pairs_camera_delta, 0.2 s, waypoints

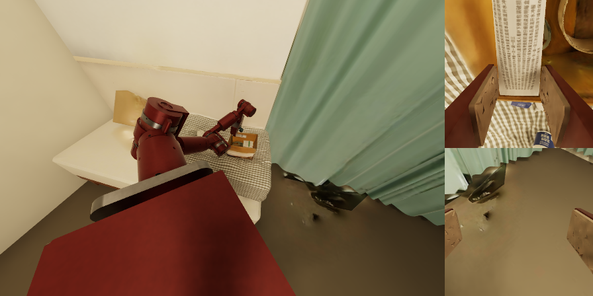R 696 560 374, 69 14 71, 48 65 -59, 74. L 101 -114 983, -5 52 85, -44 75 -49, 28. Base. Head 63 45. Camera 794, 2 -68 -73

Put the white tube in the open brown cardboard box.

R: position x=+0 y=+0 z=+0 rotation rx=+0.0 ry=+0.0 rz=+0.1 | L: position x=+8 y=+1 z=+3 grip=-28 | base forward=+0 left=+0 turn_left=-0.3 | head pan=-0.2 tilt=+0.0
